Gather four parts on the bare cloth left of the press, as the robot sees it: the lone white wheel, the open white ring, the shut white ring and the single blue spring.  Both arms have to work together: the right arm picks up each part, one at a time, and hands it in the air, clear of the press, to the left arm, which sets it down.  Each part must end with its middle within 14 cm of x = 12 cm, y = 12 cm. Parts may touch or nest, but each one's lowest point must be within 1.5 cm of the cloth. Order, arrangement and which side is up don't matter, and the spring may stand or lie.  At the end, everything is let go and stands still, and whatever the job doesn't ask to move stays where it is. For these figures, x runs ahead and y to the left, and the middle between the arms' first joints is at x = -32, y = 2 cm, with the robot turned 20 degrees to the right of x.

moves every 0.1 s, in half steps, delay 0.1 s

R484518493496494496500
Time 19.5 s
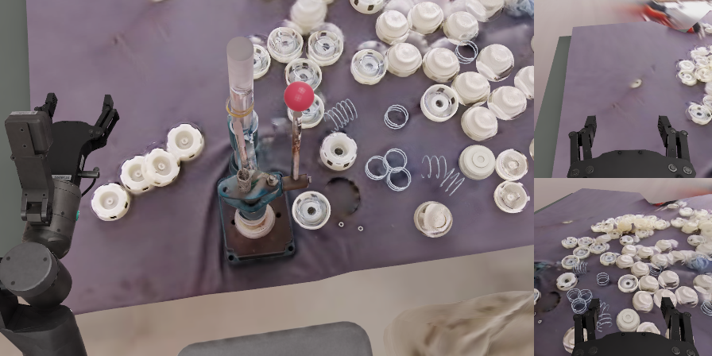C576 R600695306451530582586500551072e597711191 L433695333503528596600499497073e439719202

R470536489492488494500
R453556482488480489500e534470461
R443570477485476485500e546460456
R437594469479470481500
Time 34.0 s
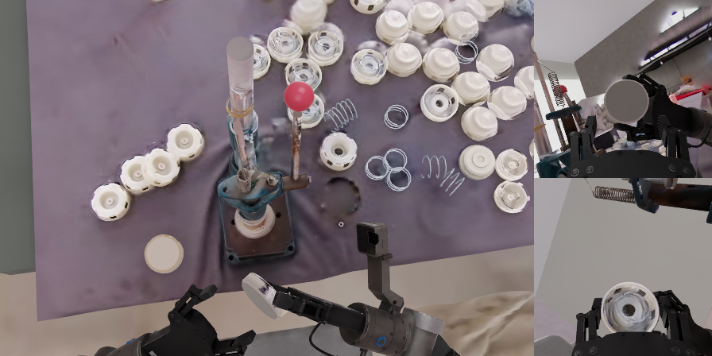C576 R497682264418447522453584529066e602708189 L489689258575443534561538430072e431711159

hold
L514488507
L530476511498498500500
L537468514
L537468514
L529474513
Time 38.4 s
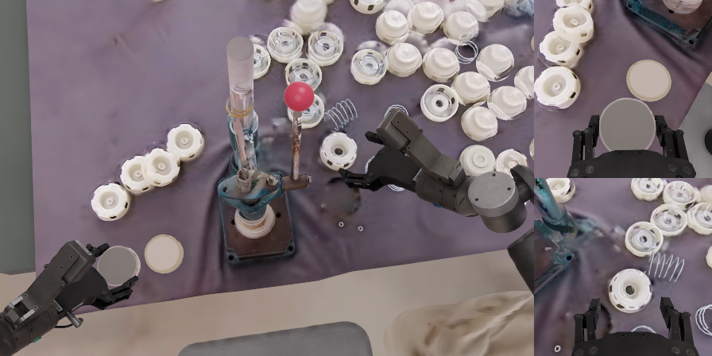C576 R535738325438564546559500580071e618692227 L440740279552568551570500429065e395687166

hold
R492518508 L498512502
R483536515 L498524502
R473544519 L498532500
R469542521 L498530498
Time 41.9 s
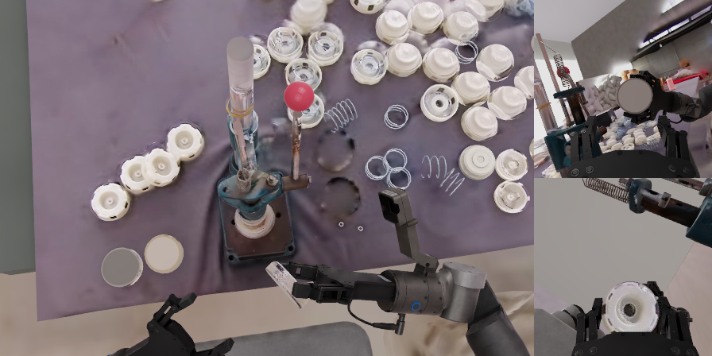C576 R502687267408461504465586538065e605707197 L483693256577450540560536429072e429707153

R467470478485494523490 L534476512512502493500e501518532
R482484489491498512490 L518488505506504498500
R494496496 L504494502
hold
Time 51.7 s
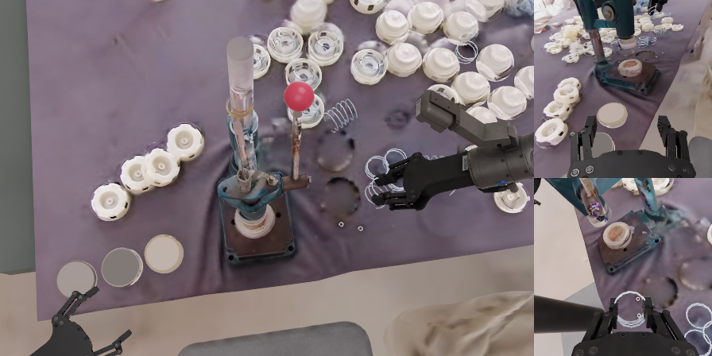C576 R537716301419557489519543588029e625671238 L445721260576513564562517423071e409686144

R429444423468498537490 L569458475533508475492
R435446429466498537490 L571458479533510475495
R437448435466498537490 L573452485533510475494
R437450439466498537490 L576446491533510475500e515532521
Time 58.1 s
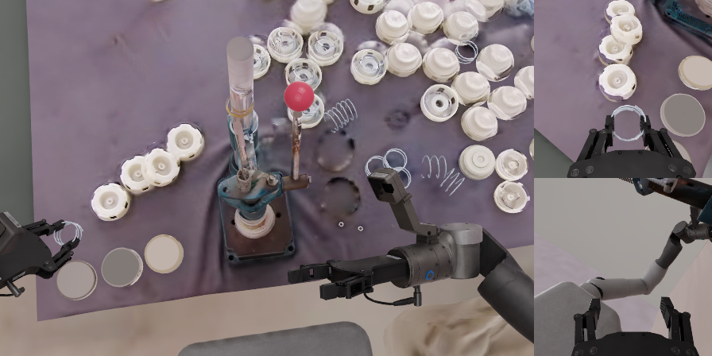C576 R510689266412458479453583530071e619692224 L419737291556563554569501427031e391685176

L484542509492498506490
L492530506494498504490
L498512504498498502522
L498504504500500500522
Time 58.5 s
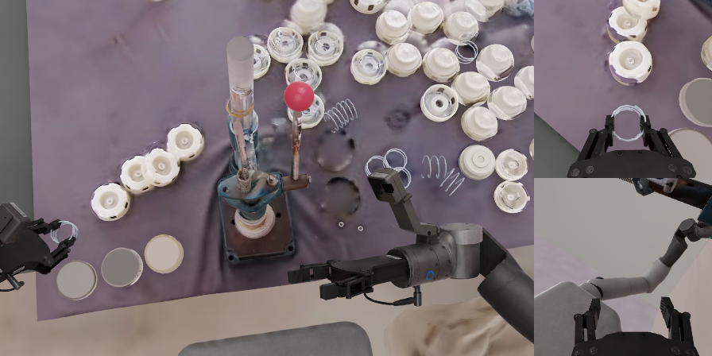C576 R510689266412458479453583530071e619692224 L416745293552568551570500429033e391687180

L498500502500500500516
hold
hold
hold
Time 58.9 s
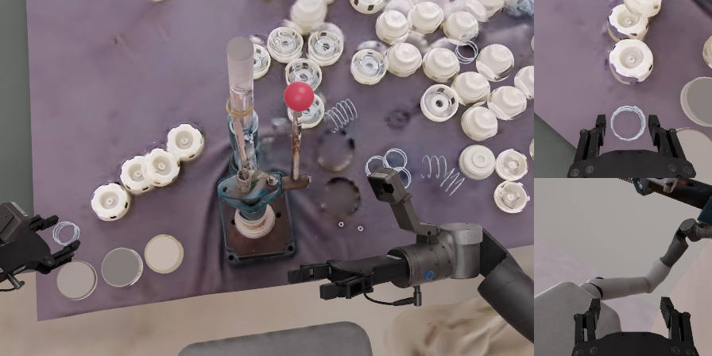C576 R510689266412458479453583530071e619692224 L415746293552568551570499429051e391687180

L496480498
L490462494
L485444487502500500511
L483434483502500500511
L483434483500500502518
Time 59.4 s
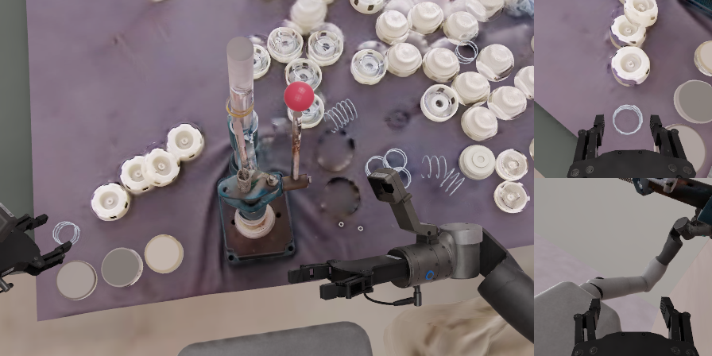C576 R510689266412458479453583530071e619692224 L414737291553568552570499429057e389683178

L485438485500500502513
L489450487500502500508
L490458490
L494478494
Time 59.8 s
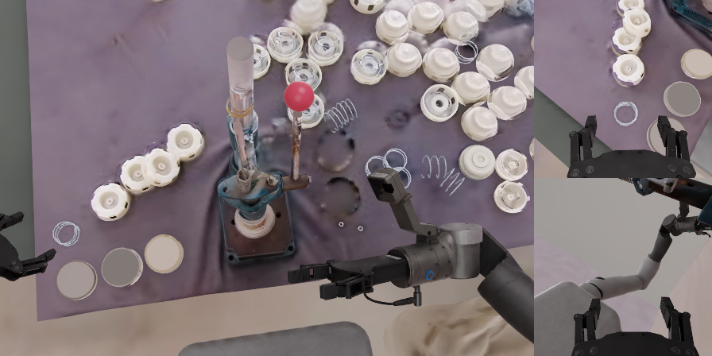C576 R510689266412458479453583530071e619692224 L411726288553568551570500429072e387677175

L498492498
hold
hold
hold
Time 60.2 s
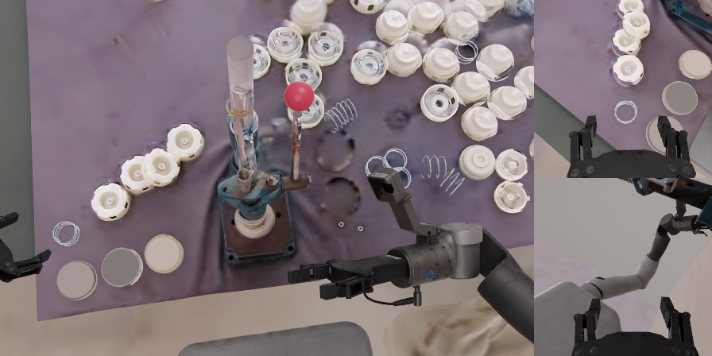C576 R510689266412458479453583530071e619692224 L410724288552568551570500429072e387676174

hold
hold
hold
hold
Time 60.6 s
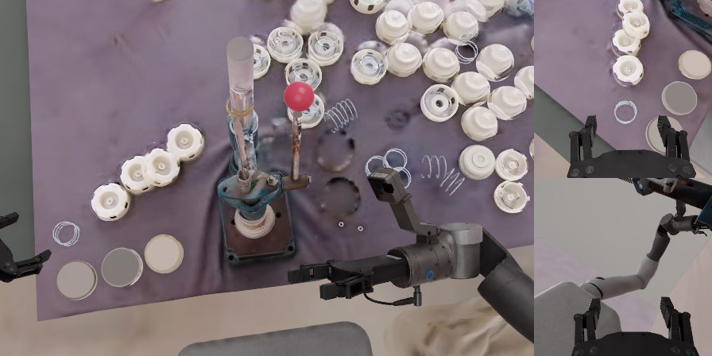C576 R510689266412458479453583530071e619692224 L410724288553568551570500429072e387676174

hold
hold
hold
hold
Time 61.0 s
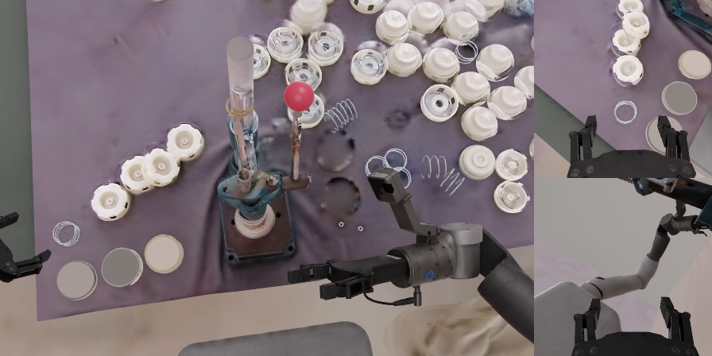C576 R510689266412458479453583530071e619692224 L410724288553568551570500429072e387676174

hold
hold
hold
hold
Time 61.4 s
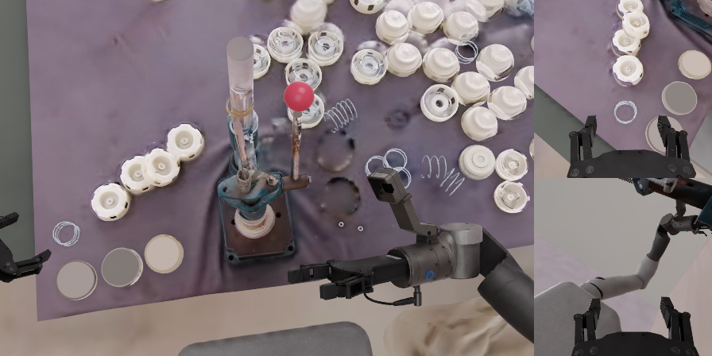C576 R510689266412458479453583530071e619692224 L410724288553568551570500429072e387676174

done
